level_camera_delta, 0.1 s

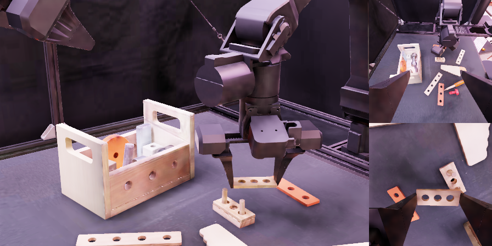R 112 334 656, 1 100 1, -100 1 -9, 64. L -138 86 531, 60 62 51, 64 1 -77, 86. Camera 389, 0 34 94, 100 0 0

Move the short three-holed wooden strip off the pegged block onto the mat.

R510505504500504500489 L500500500500500500500
